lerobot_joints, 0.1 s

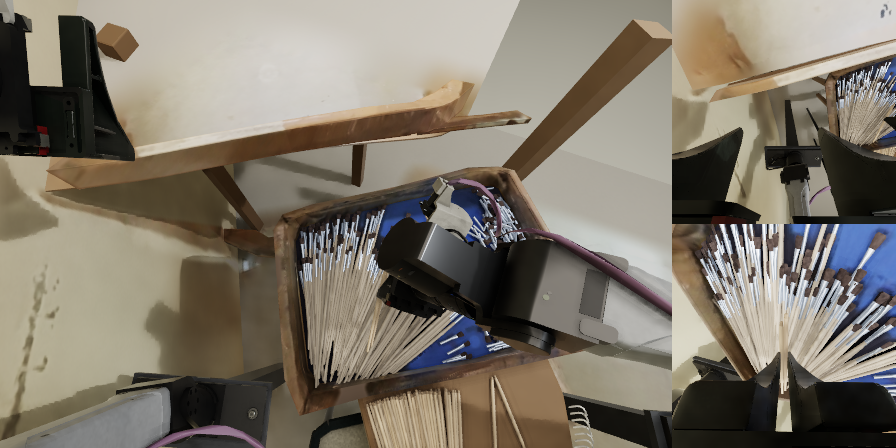R joints 69 132 115 -47 9 80, 187 120 82, 30 35 -89, -16 -90 -40, 8. L joints 12 85 111 -88 6 11, 274 444 320, 48 -1 -88, -1 -100 0, 87. Camera 111 176 577, 34 5 -94, 6 -100 -3
{"right_j1.pos": 69.4, "right_j2.pos": 132.3, "right_j3.pos": 115.0, "right_j4.pos": -46.8, "right_j5.pos": 9.2, "right_j6.pos": 80.4, "right_grip.pos": 9, "left_j1.pos": 11.7, "left_j2.pos": 85.3, "left_j3.pos": 110.9, "left_j4.pos": -87.6, "left_j5.pos": 6.2, "left_j6.pos": 10.8, "left_grip.pos": 100}

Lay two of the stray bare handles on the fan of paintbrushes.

{"right_j1.pos": 69.2, "right_j2.pos": 136.9, "right_j3.pos": 120.6, "right_j4.pos": -44.0, "right_j5.pos": 7.4, "right_j6.pos": 82.7, "right_grip.pos": 0, "left_j1.pos": 11.7, "left_j2.pos": 85.3, "left_j3.pos": 110.9, "left_j4.pos": -87.6, "left_j5.pos": 6.2, "left_j6.pos": 10.8, "left_grip.pos": 100}
